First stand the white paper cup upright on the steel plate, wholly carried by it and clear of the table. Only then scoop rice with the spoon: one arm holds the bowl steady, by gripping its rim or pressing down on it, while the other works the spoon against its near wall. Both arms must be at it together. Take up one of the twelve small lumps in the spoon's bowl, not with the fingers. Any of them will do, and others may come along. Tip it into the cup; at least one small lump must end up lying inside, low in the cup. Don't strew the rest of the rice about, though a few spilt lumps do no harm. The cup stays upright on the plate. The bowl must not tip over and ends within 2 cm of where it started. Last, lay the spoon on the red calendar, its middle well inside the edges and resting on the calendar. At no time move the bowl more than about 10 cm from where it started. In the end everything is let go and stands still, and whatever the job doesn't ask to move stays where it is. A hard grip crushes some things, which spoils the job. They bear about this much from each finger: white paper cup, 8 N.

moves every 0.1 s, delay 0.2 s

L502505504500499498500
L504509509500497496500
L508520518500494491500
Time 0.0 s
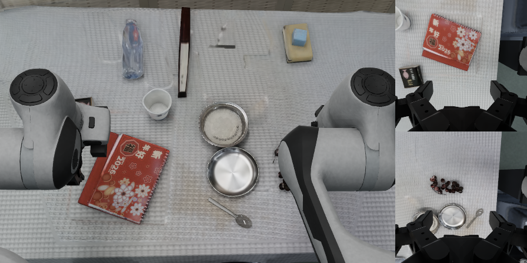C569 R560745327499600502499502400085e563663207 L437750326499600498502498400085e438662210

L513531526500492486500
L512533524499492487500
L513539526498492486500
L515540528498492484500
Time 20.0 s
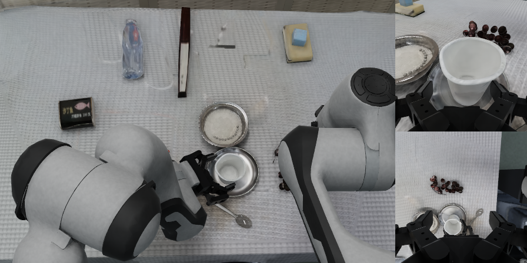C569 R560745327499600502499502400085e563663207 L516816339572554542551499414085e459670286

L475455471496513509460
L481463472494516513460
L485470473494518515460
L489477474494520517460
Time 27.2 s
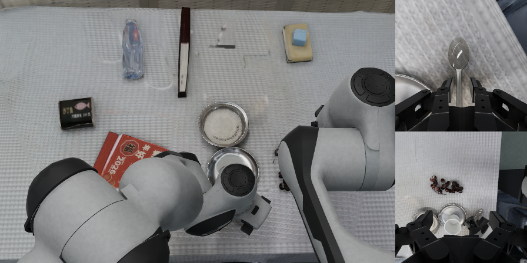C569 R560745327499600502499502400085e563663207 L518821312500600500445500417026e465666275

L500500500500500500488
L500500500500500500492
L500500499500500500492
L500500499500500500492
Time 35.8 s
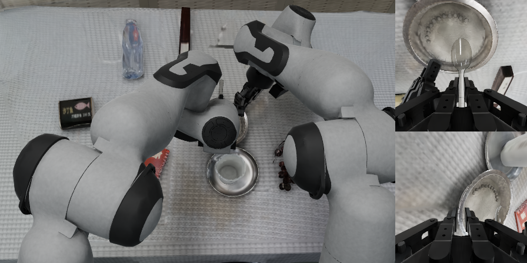C569 R526815382462585463439447441012e560689310 L513803382504583555400500508008e460674291

R501501500 L505508501
R502502501 L504506501
R502504501 L503505502
R502504501 L502504502
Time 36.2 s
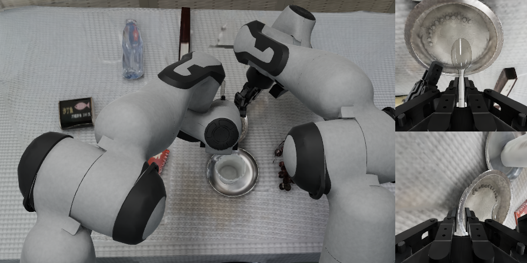C569 R526815382462585463439447441011e560689310 L514805382504583556400500508008e460675292

R502504501 L501503501
R502504501 L501503501
R502504501 L501503501
R502504501 L501502501
R501503501
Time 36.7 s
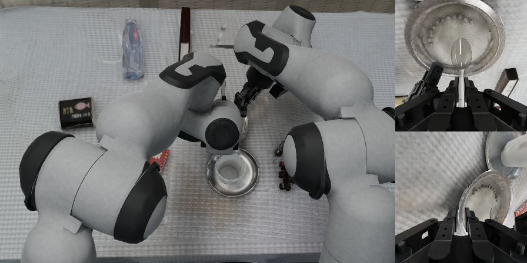C569 R527815382462585463439447441011e560689310 L515806382504583556400500508008e461675293

R501503501
R501503501
R501503501
R501503501
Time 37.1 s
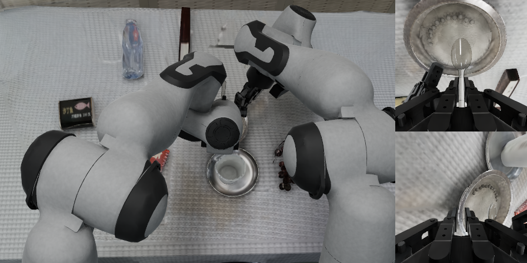C569 R527815382462585463439447441011e560689310 L515806382504583555400500508008e461676293

R501503501 L501501497
R501503501 L502503496
R501503501 L503507492499500500493
R501503501 L505511489
R501503501 L504511487498500501493
R501503501 L503510485
R501503501 L500508484
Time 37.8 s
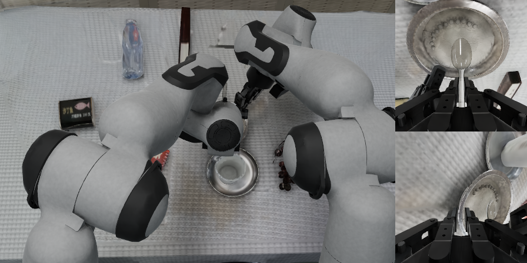C569 R527815382462585463439447441011e560689310 L516808381505583555400501508008e461676294

R501503501 L498505483
R501503501 L496503485
R501503501 L496502484
R501503501 L495502482
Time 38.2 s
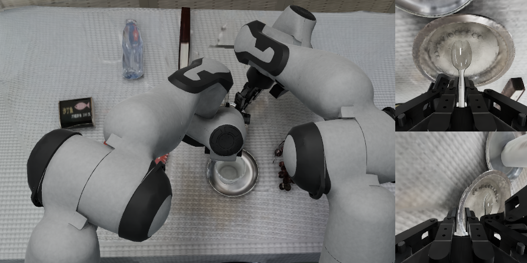C569 R527815382462585463439447441011e560689310 L517810379505584554400500508008e463677294

R501503501 L495502480
R501503501 L494501478
R501503501 L494501477
R501503501 L494501477
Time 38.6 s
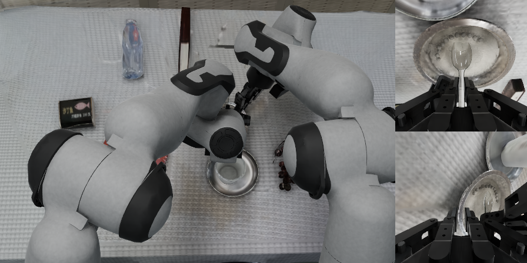C569 R527815382462585463439447441011e560689310 L517810378505583555400500508008e463677294

R501503501 L494501478
R501503501 L493501481
R501503501 L493501483
R501503501 L493500484
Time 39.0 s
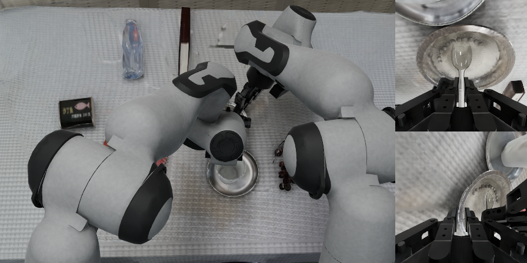C569 R527815382462585463440447441011e560689310 L518811376505583555400501508008e463676293

R501503501 L493500484
R501503501 L494500486
R501503501 L495500488
R501503501 L496500492
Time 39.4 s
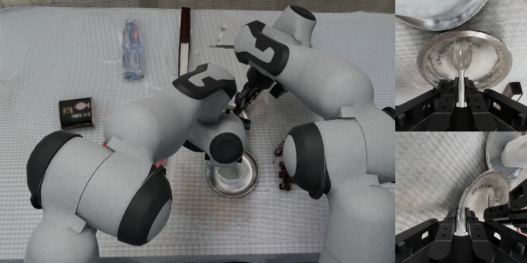C569 R527815382462585463440447441011e560689310 L517811375505584554400500508008e463676292

R501503501 L497501494
R501503501 L497501495
R501503501 L497501495
R501503501 L497501495
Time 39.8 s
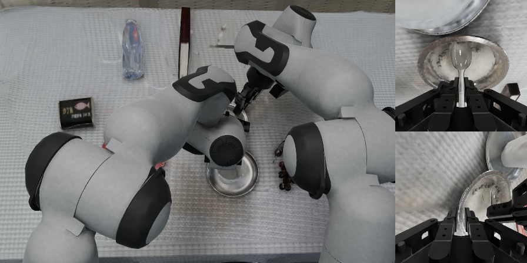C569 R527815382462585463440447441011e560689310 L517810374504584555400500508008e463675292

R501503501 L497501495
R501503501 L498502496497500500493
R501503501 L498503497494500501493
R501503501 L498505499490500501493
R501503501 L498506501487500501493
R501503501 L499506503487501500493
R501503502 L500506505488501499493
R501503502 L501506507490501499493
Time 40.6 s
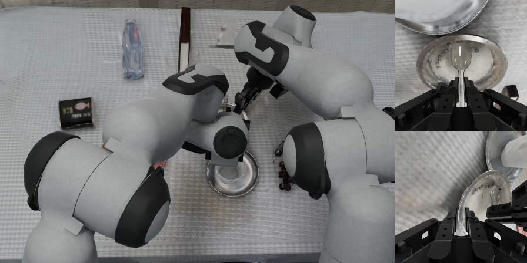C569 R527815382462585463440447441011e560689310 L516811374501587549400498506008e462675292

R501503502 L501505508492501499493
R501503502 L502503510493501499493
R501503502 L502501511494501500493
R501503502 L502497512495501500493
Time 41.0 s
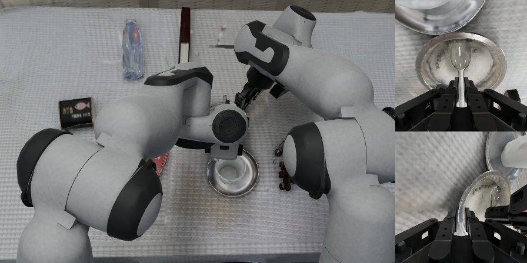C569 R527815382462584463440446441011e560689310 L516811374502591541400499506008e459676294

R501503502 L502493513495501500493
R501503502 L502487512496501499493
R501503502 L502481511497501499493
R501503502 L502479511
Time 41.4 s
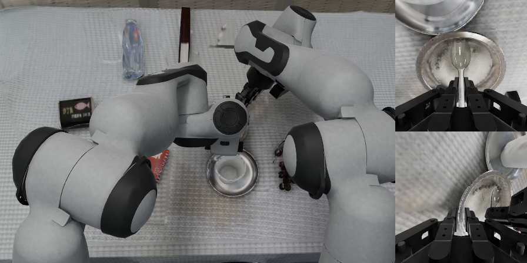C569 R527815381462584463440446441011e560689310 L516811374501593536400499507008e457676295

R501503502 L501476511499500499493
R501503502 L501478510
R501503502 L500482510
R501503502 L499486509
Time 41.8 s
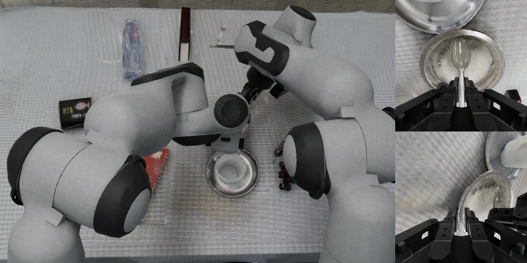C569 R527815381462584463440446441011e560689310 L517808374501594534400499507008e455675295

R501503502 L498490509
R501503502 L498491509
R501503502 L499490510
R501503502 L499491509
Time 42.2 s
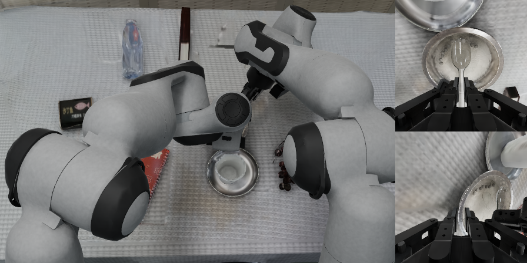C569 R527815381462584463440446441011e560689310 L517807374501594534400499507008e455674294

R501503502 L500492508
R501503502 L502495505
R501503502 L503499502
R501503502 L504501501
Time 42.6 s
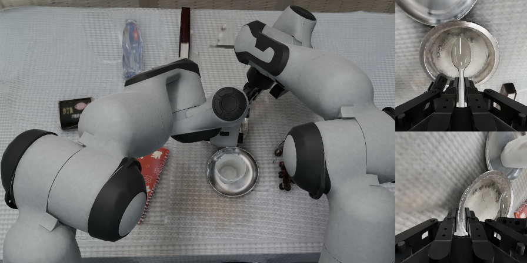C569 R527815381462584463440446441011e560689310 L515804376502594534400499507008e454673293

R501503502 L503502501
R501503502 L502502501
R501503502 L502503502
R501503502 L502503502
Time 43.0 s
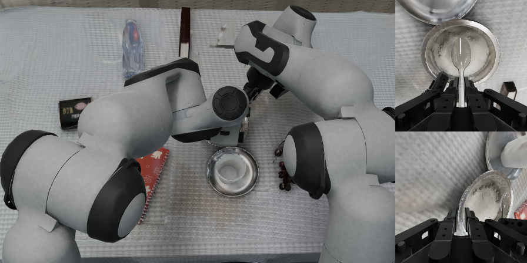C569 R527815381462584463440446441011e560689310 L516804376502594534400500507008e454673293

R501503502 L502503502
R501503502 L501503501
R501503502 L501503501
R501503502 L501503501
R501503502 L501503501
R501503502 L501503501
R501503502 L501502501
R501503502
R501503502
R501503502
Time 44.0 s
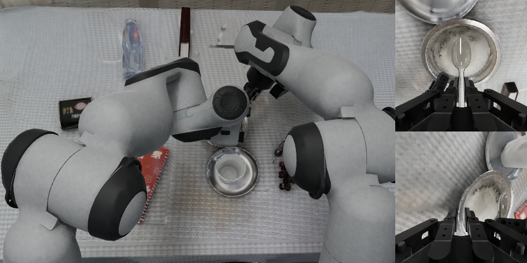C569 R527815381462584463440446441011e560689310 L516805377502594534400500507008e454674293

R501503502
R501503502 L500500500500502500493
R501503502 L501501501501504500493
R501503502 L503503503503509500493
R501503502 L504505505504511499493
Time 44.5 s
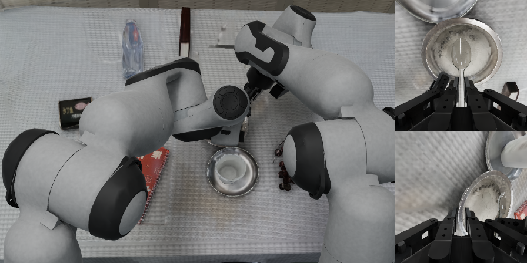C569 R527815381462584463440446441011e560689310 L517805377503594534400500509008e454674294

R501503502 L503506504504510500493
R501503502 L502508504505509500493
R501503502 L502509504506508500493
R501503502 L502507504506506499493
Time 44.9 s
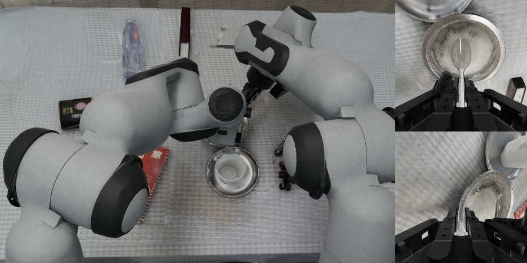C569 R527815381462584463440446441011e560689310 L518806378507593536402500517008e455675295

R501503502 L502506502505503499493
R501503502 L502505502505502499493
R501503502 L502503501504501499493
R501503502 L502502501
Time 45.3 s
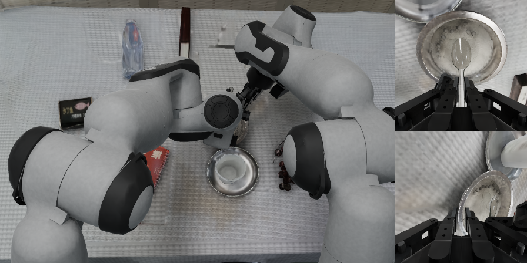C569 R527815381462584463440446441011e560689310 L518808379509591540403500523008e456676295

R501503502
R501503502
R501503502
R501503502
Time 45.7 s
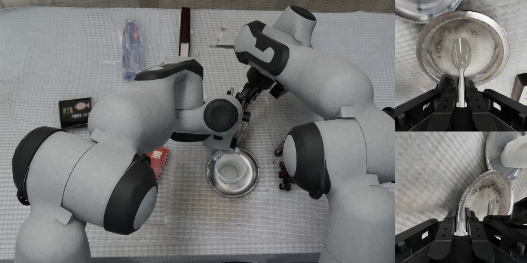C569 R527815381462584463440446441011e560689310 L518808379510591541403499524008e457676296

R501503502
R501503502
R501503502
R501503502
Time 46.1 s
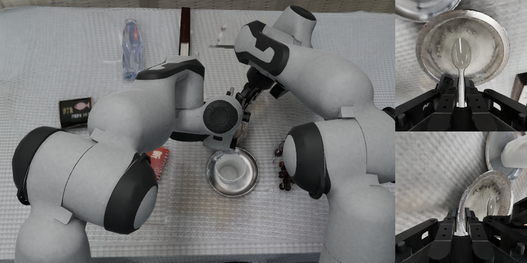C569 R527815381462584463440446441011e560689310 L518808379510590542403500524008e457676296

R501503502
R501503502
R501503502 L499501499
R501503502 L499502498
R501503502 L499504495
R501503502 L498505492
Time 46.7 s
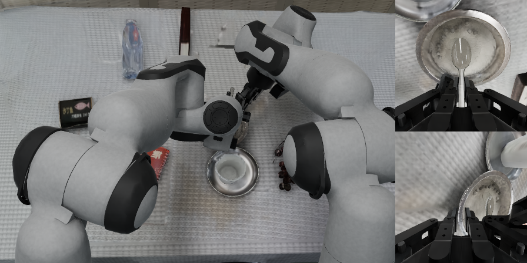C569 R527815381462584463440446441011e560689310 L518808379510590542403500523008e457677296

R501503502 L498505489
R501503502 L498505487
R501503502 L498503487
R501503502 L497503485
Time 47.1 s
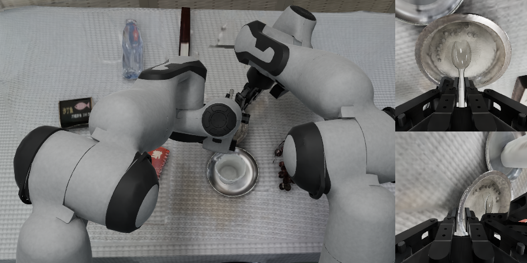C569 R527815381462584463440446441011e560689310 L518810378511590543403500524008e458677296

R501503502 L496502483
R501503502 L496502483
R501503502 L495502482
R501503502 L495502481
